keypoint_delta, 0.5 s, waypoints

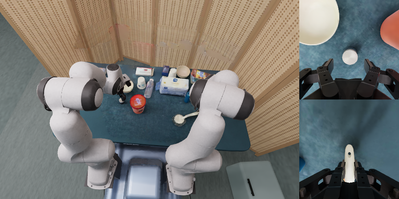R 387 1082 524, -32 94 -10, 30 0 -95, 15. L -196 1047 634, 0 100 0, 60 0 -80, 62. Camera 1131, 2 86 50, 100 -2 0

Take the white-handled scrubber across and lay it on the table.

R501500500491500528509500471 L500518499500500499500500500
